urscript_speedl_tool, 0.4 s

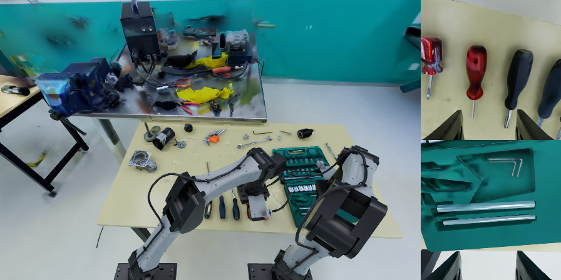R 403 699 332, 0 100 0, 100 0 0, 44. L 127 710 336, -4 100 -1, -99 -4 -17, 43. Camera 809, -2 74 68, 100 3 0

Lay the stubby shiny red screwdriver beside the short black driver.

speedl(in_tool([0.000, 0.000, 0.000, 0.00, 0.00, 0.00]), a=5) # right
rq_move(140) # right
speedl(in_tool([-0.012, 0.027, -0.015, 0.01, 0.01, -0.06]), a=5) # left
rq_move(140) # left
